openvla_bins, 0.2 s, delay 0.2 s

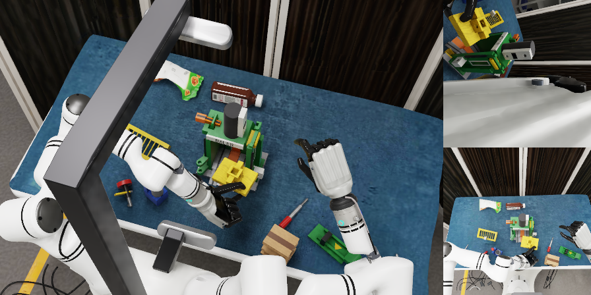R 179 11 1330, -69 -32 65, -20 -78 -59, 44, tips -14 71 142, -26 130 141, -27 81 80, -45 84 77, -63 89 72. L 55 109 1464, 81 -46 37, -3 60 80, 18, tips 11 83 138, 24 119 136, 30 85 81, 49 88 78, 67 93 74. Camera 1502, 0 -50 -87

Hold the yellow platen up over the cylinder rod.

138 122 137 116 137 143 126 128 128 128 128 128 128 128 128 128 128 128 128 128 128 128 120 132 147 135 124 119 0 128 128 128 128 128 128 128 128 128 128 128 128 128 128 128
